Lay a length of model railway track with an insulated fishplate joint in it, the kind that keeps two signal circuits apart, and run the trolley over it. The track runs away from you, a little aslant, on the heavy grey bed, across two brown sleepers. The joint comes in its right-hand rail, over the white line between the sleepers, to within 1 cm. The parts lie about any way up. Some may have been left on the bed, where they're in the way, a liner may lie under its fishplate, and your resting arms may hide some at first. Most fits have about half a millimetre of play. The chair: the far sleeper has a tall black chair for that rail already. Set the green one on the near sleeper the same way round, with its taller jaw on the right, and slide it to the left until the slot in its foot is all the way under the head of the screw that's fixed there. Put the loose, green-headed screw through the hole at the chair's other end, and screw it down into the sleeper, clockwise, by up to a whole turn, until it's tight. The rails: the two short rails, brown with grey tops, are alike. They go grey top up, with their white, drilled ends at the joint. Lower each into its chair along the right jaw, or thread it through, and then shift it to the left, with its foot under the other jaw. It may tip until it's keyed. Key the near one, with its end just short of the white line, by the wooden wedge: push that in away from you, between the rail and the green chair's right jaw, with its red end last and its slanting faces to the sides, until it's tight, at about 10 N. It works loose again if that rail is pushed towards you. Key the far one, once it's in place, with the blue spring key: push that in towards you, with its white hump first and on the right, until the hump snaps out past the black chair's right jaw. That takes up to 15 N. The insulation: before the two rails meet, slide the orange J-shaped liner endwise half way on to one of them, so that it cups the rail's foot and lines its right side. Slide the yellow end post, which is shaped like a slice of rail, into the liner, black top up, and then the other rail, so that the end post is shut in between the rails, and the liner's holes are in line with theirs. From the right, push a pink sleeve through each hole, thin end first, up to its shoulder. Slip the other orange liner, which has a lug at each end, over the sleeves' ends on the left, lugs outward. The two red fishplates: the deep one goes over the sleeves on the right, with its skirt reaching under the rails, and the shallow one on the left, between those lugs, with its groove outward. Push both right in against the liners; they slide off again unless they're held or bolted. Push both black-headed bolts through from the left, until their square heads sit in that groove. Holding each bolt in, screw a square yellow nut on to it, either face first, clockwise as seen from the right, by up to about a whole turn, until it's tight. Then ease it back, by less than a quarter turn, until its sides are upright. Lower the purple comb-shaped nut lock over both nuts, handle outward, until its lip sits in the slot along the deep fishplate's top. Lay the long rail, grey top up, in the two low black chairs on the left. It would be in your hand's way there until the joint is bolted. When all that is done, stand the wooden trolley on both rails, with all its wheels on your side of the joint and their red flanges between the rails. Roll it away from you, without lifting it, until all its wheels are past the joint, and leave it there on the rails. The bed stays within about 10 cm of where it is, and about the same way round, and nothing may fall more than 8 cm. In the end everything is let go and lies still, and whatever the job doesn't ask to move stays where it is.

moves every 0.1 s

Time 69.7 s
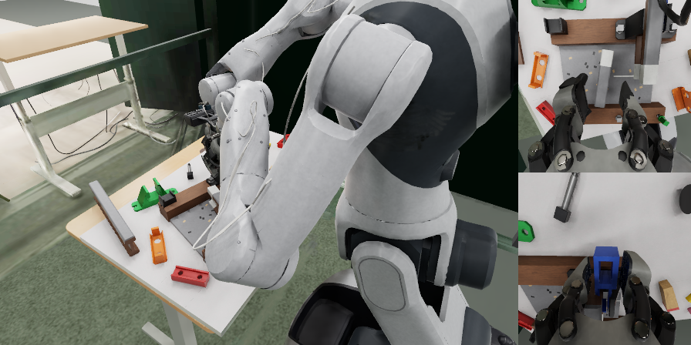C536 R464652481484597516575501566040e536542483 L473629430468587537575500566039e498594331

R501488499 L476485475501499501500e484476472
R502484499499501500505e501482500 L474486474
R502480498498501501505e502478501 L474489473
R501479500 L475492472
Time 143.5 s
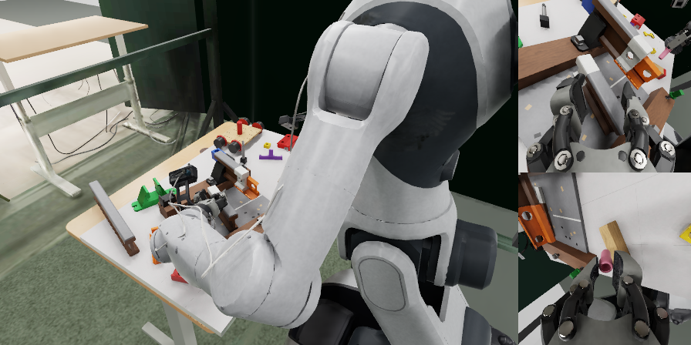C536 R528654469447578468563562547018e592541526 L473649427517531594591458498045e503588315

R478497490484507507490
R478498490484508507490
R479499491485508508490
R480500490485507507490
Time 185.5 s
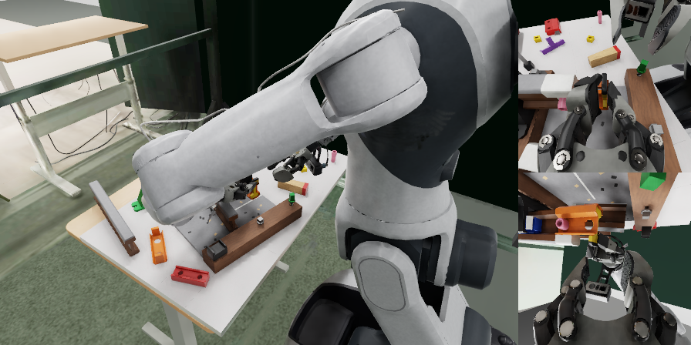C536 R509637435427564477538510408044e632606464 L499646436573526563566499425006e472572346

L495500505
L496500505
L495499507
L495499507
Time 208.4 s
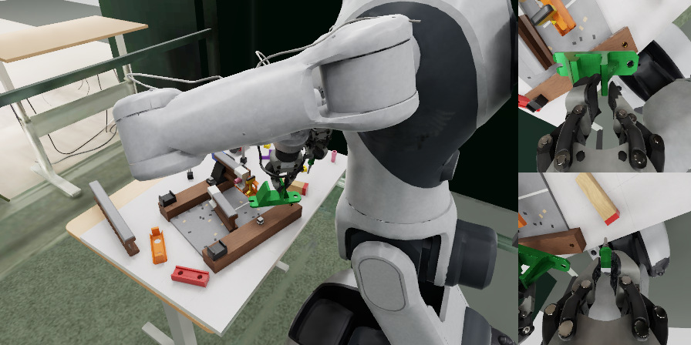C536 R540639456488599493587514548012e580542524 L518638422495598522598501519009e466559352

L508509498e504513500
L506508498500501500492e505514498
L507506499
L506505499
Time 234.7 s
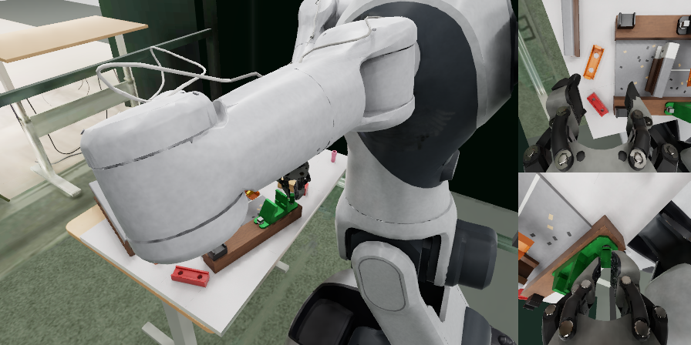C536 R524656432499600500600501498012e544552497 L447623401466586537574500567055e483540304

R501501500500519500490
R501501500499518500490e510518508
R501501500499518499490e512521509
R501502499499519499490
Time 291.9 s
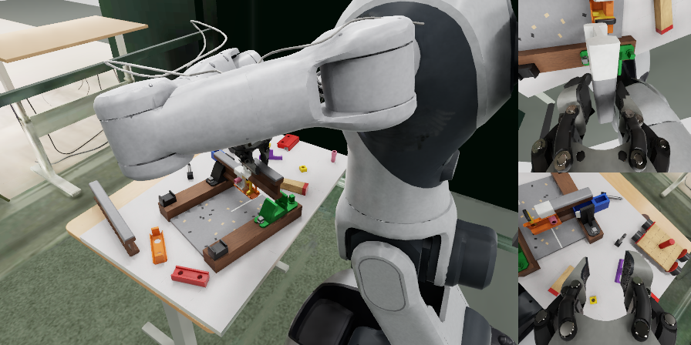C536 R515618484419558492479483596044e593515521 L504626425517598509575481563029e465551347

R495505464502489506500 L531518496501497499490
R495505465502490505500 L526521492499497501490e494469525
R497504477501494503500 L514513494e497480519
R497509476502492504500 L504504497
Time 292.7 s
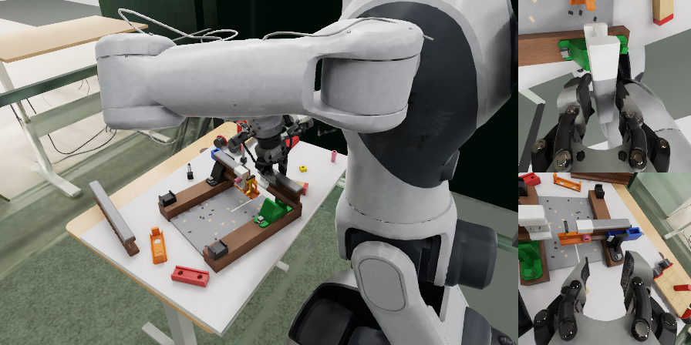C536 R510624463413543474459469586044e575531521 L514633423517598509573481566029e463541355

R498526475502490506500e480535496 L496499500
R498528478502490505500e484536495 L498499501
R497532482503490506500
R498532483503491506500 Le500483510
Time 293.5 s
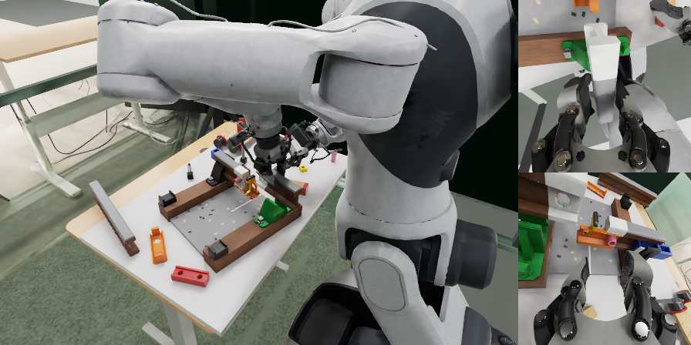C536 R508643452415532458447456573044e565552516 L513633423516598509573482566029e463533359

R500513491501496502500e501516497 Le502483511
R500510492501497502500e503514499 Le503479513
R500510496500498501500 L496499500
R499509497 L498500501
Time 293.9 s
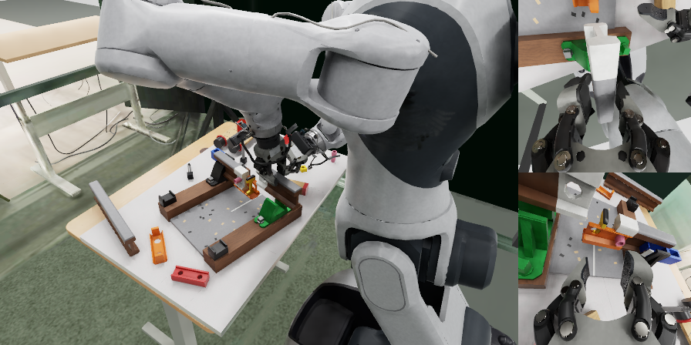C536 R508647450416531454445454570044e565557515 L513633423516598509573482566029e464528362

R499507495500498501500
R500506493500498502500 Le503485510
R500507494501498502500 Le504482512
R501505495 L496499501
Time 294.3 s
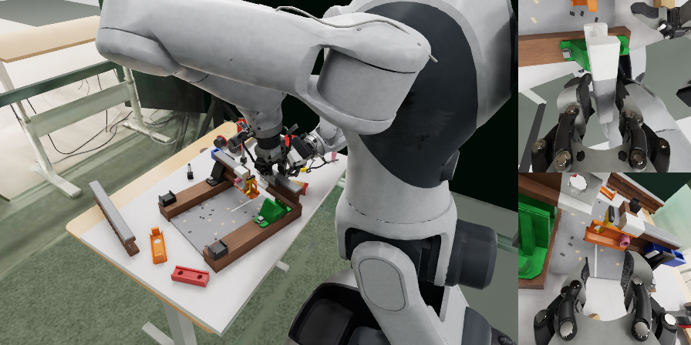C536 R508649449417529453445452568044e564560514 L513633423517598509573481566029e465525364

R500502497e505504502 L498499501
R501501497e506503503 L499499501
L499499502
L500499502
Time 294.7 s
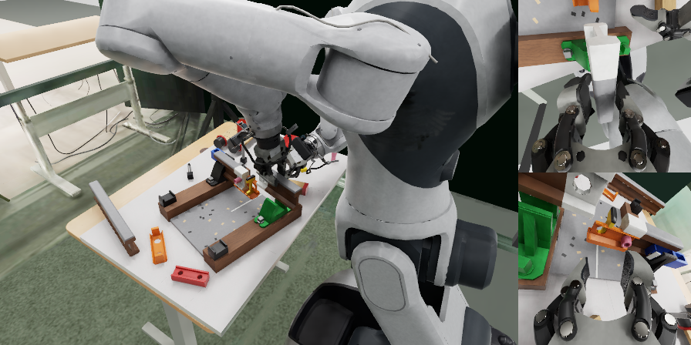C536 R508649448417529452444452568044e565561514 L513633423516598509573482566029e465524365

L500499502
L499499502
L499499501
L500499501
L500499502
L500499502
L500499501
L500499501
L500499502
L500502502
L501504502
L502506502
L501506502e503495510
L501506501e503493511
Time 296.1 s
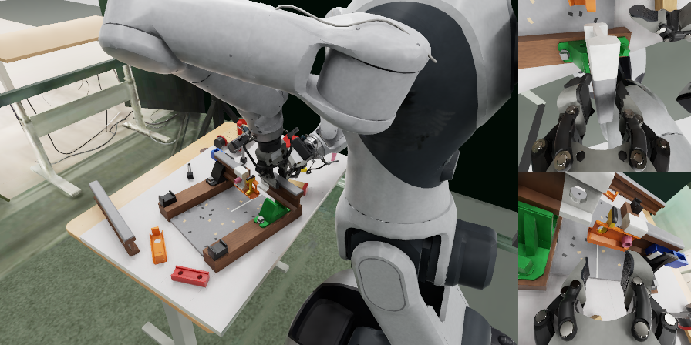C536 R508650448417529452444452568044e565561514 L514636424517598509573481566029e465524367

L498505501
L499502501
L499500502
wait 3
L500500502
L500502501
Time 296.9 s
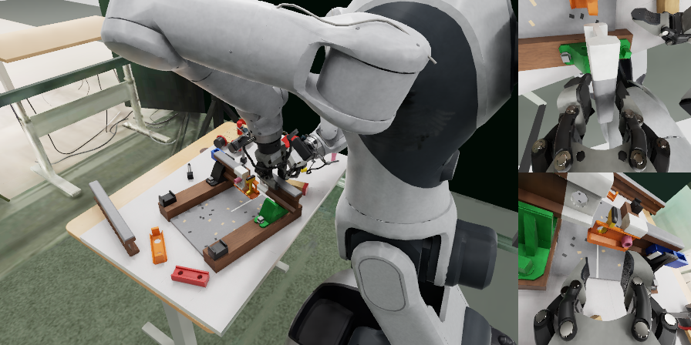C536 R508650448417529452444452568044e565561514 L514637424516598509573482566028e466524369

L500503501
L500504500e503495507
L500503501e503494508
L498503500
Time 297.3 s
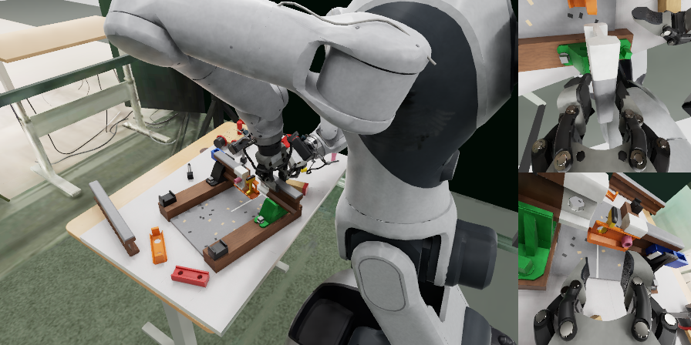C536 R508650448417529452444452568044e565561514 L514638424517598509573481566028e466523371

L499503501
L500503500
L500504500
L499502501
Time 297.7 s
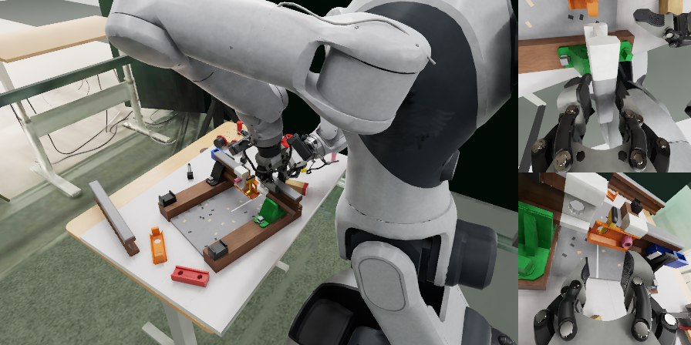C536 R508650448417529452444452568044e565561514 L514639424516598509573482566028e466524371

hold
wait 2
L500507500
L500513500
L501510498
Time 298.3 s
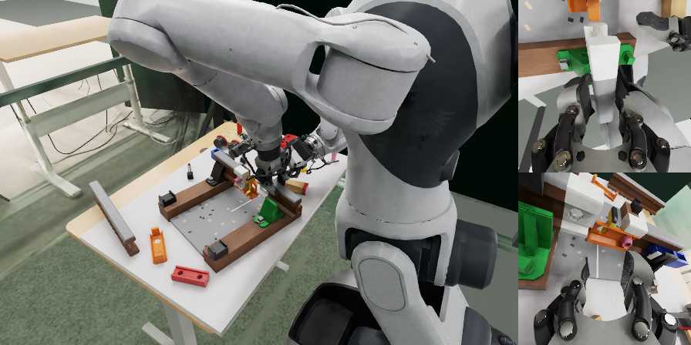C536 R508650448417529452444452568044e565561514 L514642424516598509573481566028e466526372

L500508499
L500509500
L500510499
L500508499
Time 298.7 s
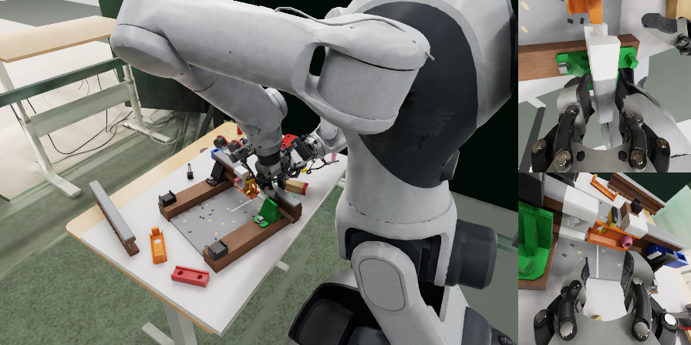C536 R508650448417529452444452568044e565561514 L514646424516598509573482566028e466528373

L498504499
L496501499499498499490
L495500498499497499490
L493500497499497500490
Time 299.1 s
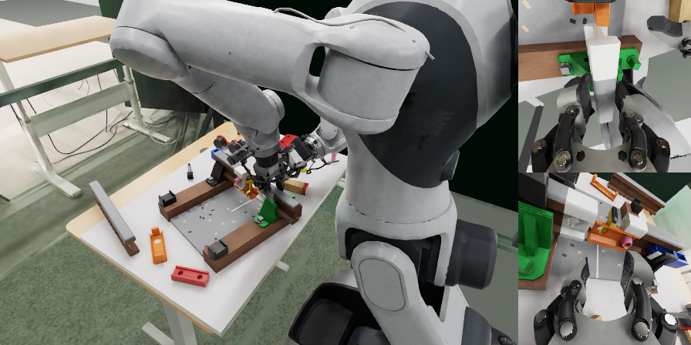C536 R508650448417529452444452568044e565561514 L513646423517598509571481567028e466528373

L495501498
L497501499
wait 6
L497500501
L495500503
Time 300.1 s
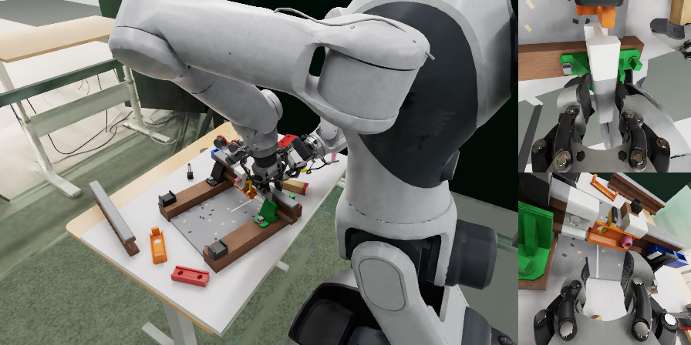C536 R508650448417529452444452568044e565561514 L512646423517598509571482568028e466528372

L495500503
L498500502
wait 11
L498500502
L497500502
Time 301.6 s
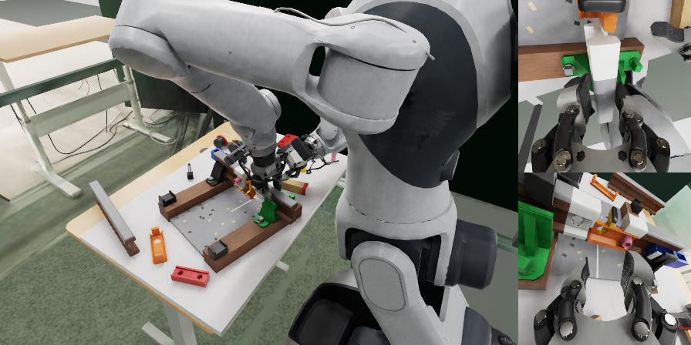C536 R508650448417529452444452568044e565561514 L511646424518598508570482568028e466528372

L496500503
L496500504
L495500505
L494500506
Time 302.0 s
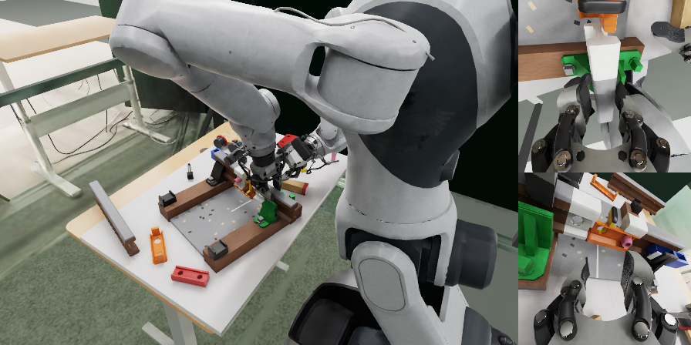C536 R508650448417529452444452568044e565561514 L511646424518598507570482569028e466528373

L493500507
L493500508
L493500508
L493500508502499502490
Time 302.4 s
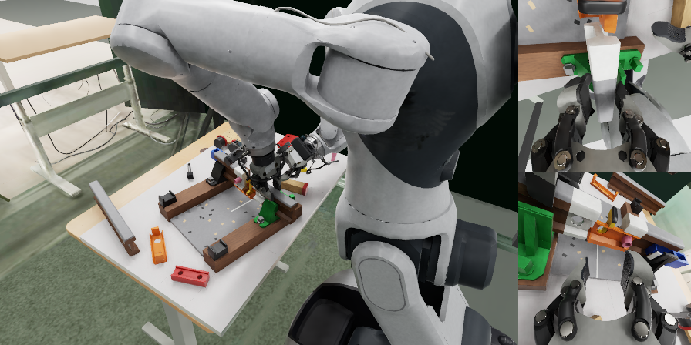C536 R508650448417529452444452568044e565561514 L511646424519598506570482569028e466528373

L493500507502499502490
L493500507503499502490
L493500508503500502490
L494500507
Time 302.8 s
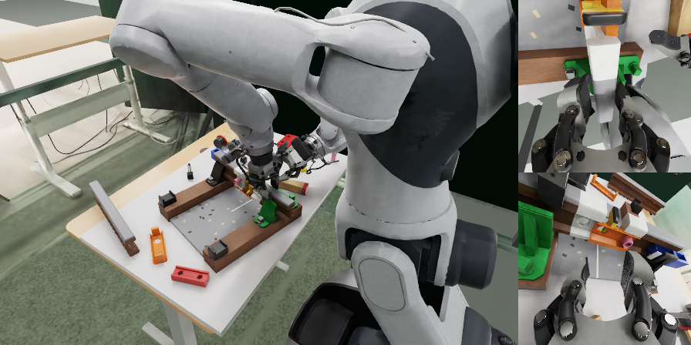C536 R508650448417529452444452568044e565561514 L510646425518598508570481569028e466528373

L498500502
L499500502
L499500502
L499500502
L499500502
L499500502
L499500502
L499500502
L499500502
L499500502
L496500505
L494500507500501501490
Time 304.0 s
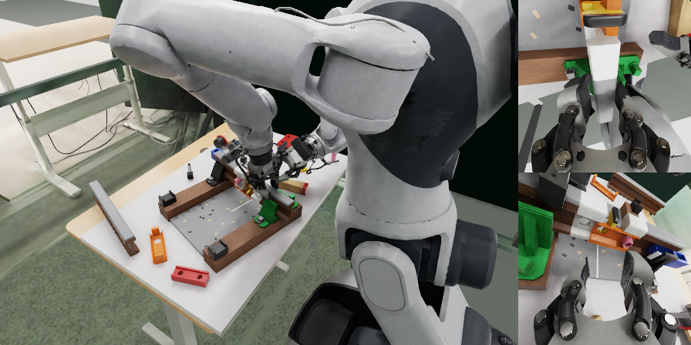C536 R508650448417529452444452568044e565561514 L509646425518598508570482569028e466528373

L494500507
L493500509
L491500511502501502490
L489500513503501502490
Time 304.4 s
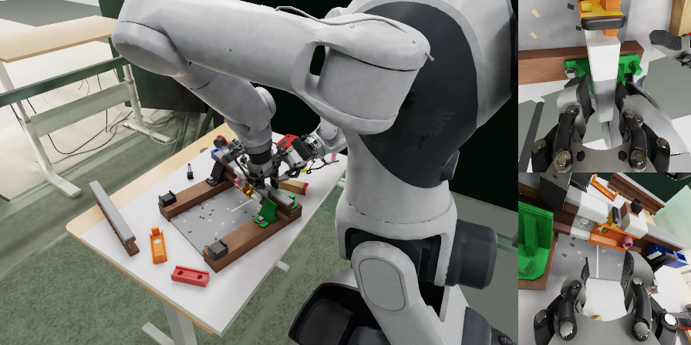C536 R508650448417529452444452568044e565561514 L509646425519598505571482568028e466528374

L489500513503500502490
L489500512504500503490
L489500512504500503490
L490500512504500503490
L490500512504499503490
L489500512504499503490
L489500512504500504490
L489500512504500504490
L490500512504500503490
L490500512504500503490
L489500512504500503490
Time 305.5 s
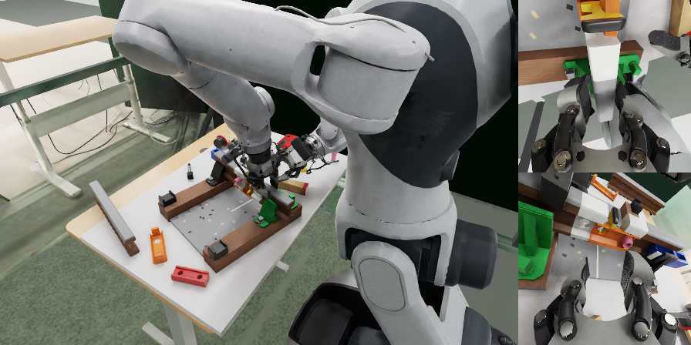C536 R508650448417529452444452568044e565561514 L509646426519598506571482568029e466527375

L489500511503499503490
L493500506502499502490
L497500504
L497499504
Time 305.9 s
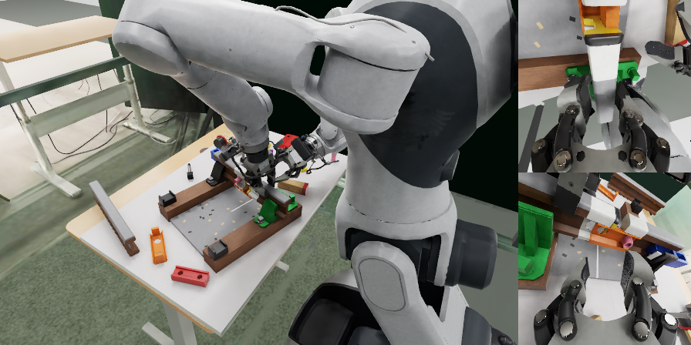C536 R508650448417529452444452568044e565561514 L507646428518598508571481568029e466527375

L497499504
L497500503
L497500503
L497499504
L497499504
L497500503
L497500503
L497499504
L499499501
L502500499501500502490
L502500499
L501500500
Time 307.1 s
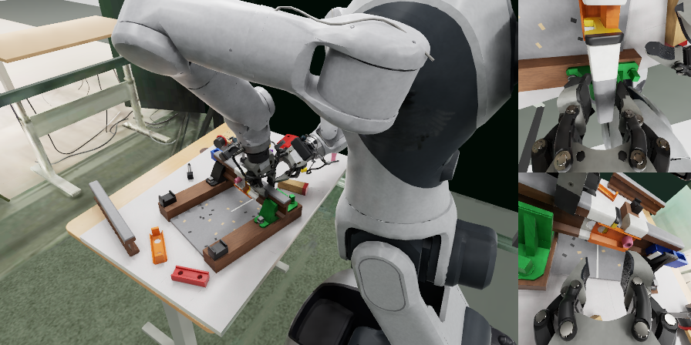C536 R508650448417529452444452568044e565561514 L507646428516598509571482568028e466527374

L499500501
L499500502
L500499504
L499499504
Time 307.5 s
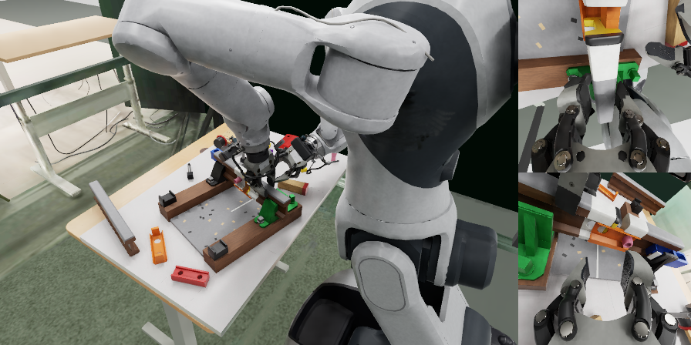C536 R508650448417529452444452568044e565561514 L507646428517598508571482568028e466527375

L497500505
L497500505
L497500505
L498500505
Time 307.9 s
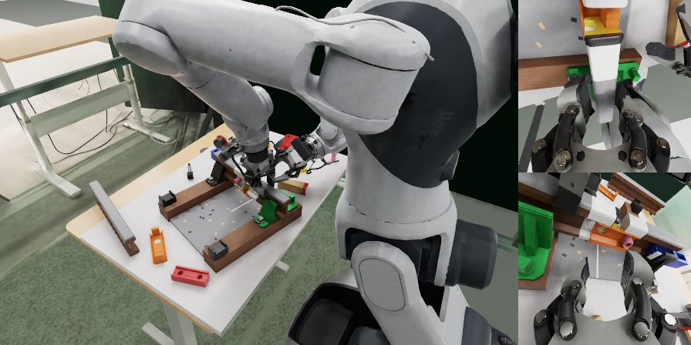C536 R508650448417529452444452568044e565561514 L507646428517598507571482568028e466527375

L498500505
L498500505
L498500505
L498500505
L498500505
L498500505
L498500505
L498500505
L498500505
L498500505
L500499503
L501499500
L502499500
L501499500
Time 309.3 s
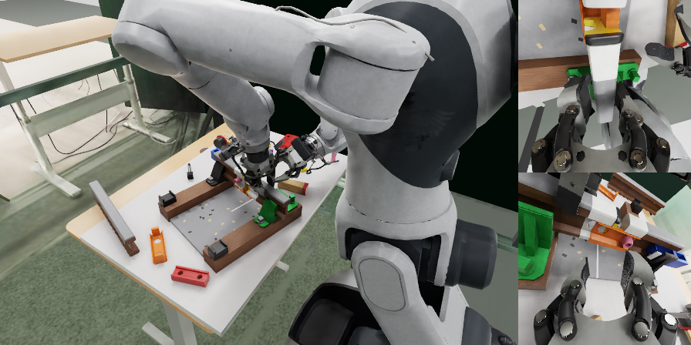C536 R508650448417529452444452568044e565561514 L507646428516598509571482568028e466527374

L500499502
L500500502
L499501503
L499500503
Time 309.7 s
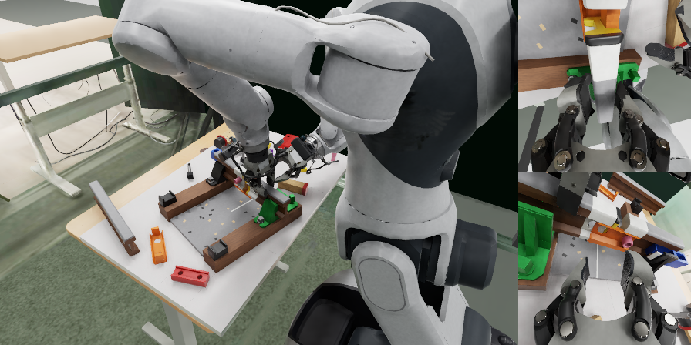C536 R508650448417529452444452568044e565561514 L507646428517598508571482568028e466527375

L499499504
L499500504
L499500503
L499499503
L499499503
L499500503
L499500503
L499499503
L499499503
L499500503
L499500503
L499499503
L499499503
L499500503
L497499505
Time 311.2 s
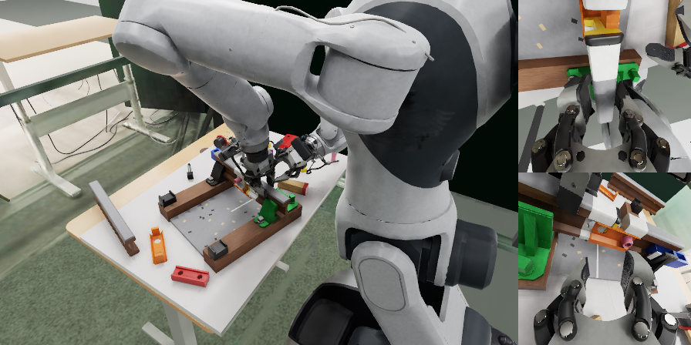C536 R508650448417529452444452568044e565561514 L507646428517598508571482568028e466527375

L494499507
L494499507
L493499509
L491499512502501502490
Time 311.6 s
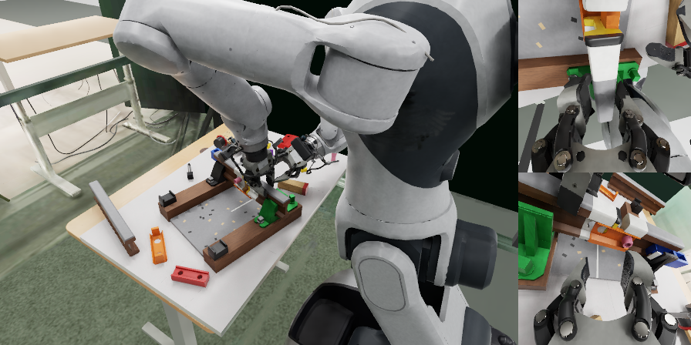C536 R508650448417529452444452568044e565561514 L507646428518598506571482568028e467527375

L489499513503501502490
L489500513503500503490
L489499513504500503490
L489499512504500503490
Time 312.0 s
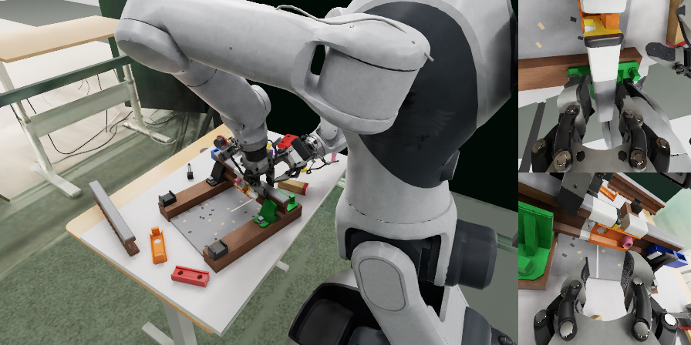C536 R508650448417529452444452568044e565561514 L507646428519598505572482568028e467527376

L489500512504500503490
L489499513504499503490
L489499512504499503490
L489499512504500503490
L489499512504500503490
L489499512504499503490
L489499512504499504490
L489499512504499504490
L490499512504500503490
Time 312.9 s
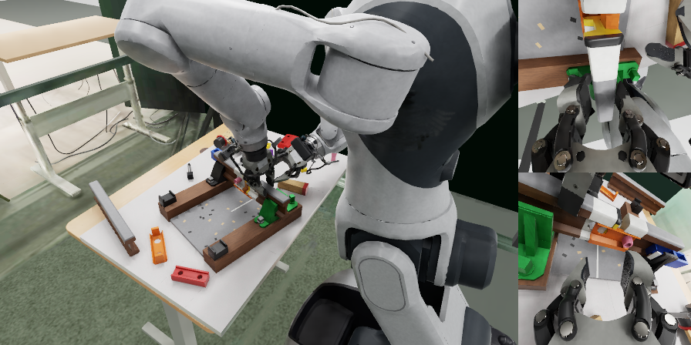C536 R508650448417529452444452568044e565561514 L507646428519598506571482568028e467527376

L490499512504500503490
L489499512503500503490
L493499509503500503490
L496499505503500503490
L495499505503500503490
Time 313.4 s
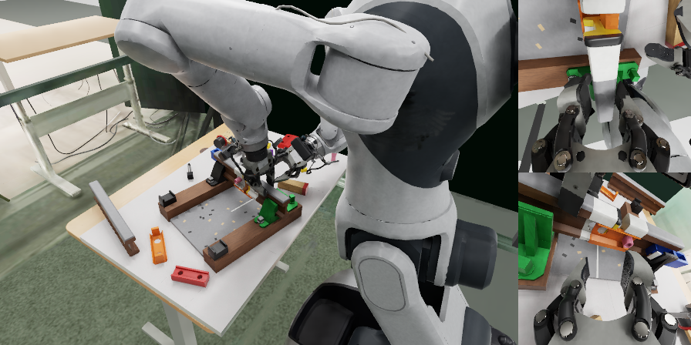C536 R508650448417529452444452568044e565561514 L506646429518598507572482567029e467527376

L498499503
L501499499500500501490
L504499497
L503500498
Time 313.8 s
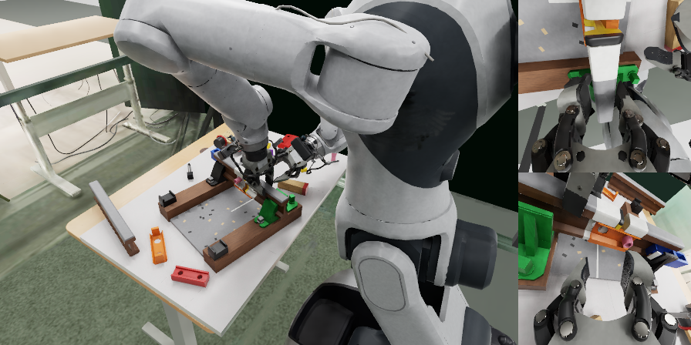C536 R508650448417529452444452568044e565561514 L506646429516598508572483568029e467527376

L501500499
L501499500
L501499502
L500499502
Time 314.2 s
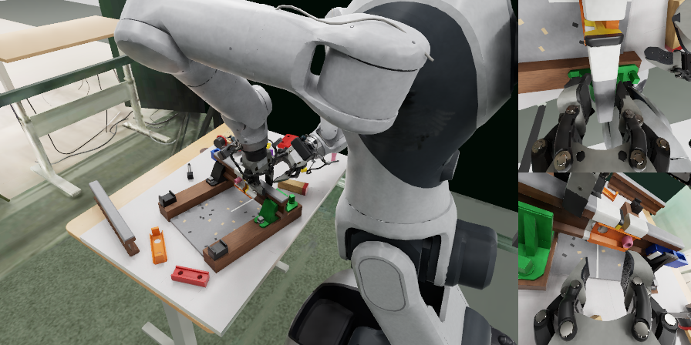C536 R508650448417529452444452568044e565561514 L506646429517598507572483568028e467527376

L499500503
L500499502
L500499502
L500499502
L500499502
L500499502
L500499502
L500499502
L500499502
L500499502
L500499502
L500499502
L500499502
L500499502
L501499501
L502499499
